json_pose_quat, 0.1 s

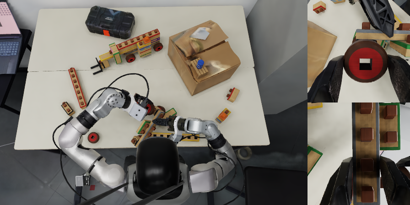R 229 -5 145, 23 84 -50, -12 53 84, 31. L 269 31 200, -5 -69 -72, -73 52 -45, 51. Camera 14 3 1034, 32 0 -95, -2 -100 -1
{"right": {"position": [0.229, -0.005, 0.145], "rotation": [0.133, 0.004, 0.865, 0.484], "gripper": 0.031}, "left": {"position": [0.269, 0.031, 0.200], "rotation": [0.168, 0.359, -0.856, 0.333], "gripper": 0.051}}

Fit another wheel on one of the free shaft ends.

{"right": {"position": [0.228, -0.005, 0.145], "gripper": 0.000}, "left": {"position": [0.267, 0.028, 0.197], "rotation": [0.170, 0.350, -0.861, 0.327], "gripper": 0.011}}
